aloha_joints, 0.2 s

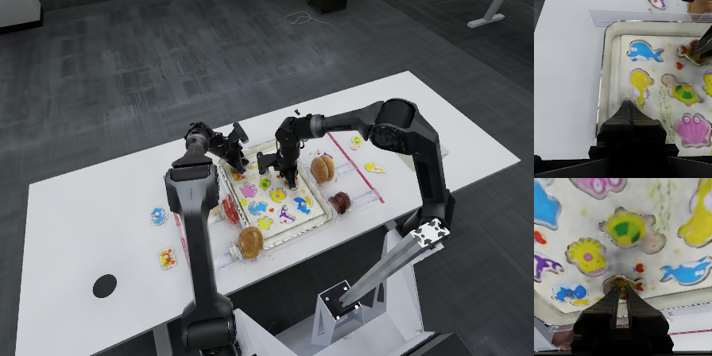R joints 36 126 -85 -1 60 -37, 327 -63 27, -7 -14 -99, 95 -31 -3, 10. L joints -15 140 -108 -42 58 91, 461 39 21, 1 -55 -83, -100 -3 1, 0. Camera -97 217 748, 52 -24 -82, -43 -90 0
[-0.267, 2.442, -1.881, -0.727, 1.014, 1.590, 0.00, 0.634, 2.193, -1.480, -0.014, 1.044, -0.639, 0.10]

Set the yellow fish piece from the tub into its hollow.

[-0.267, 2.442, -1.881, -0.727, 1.014, 1.590, 0.00, 0.634, 2.201, -1.483, -0.013, 1.054, -0.632, 0.00]
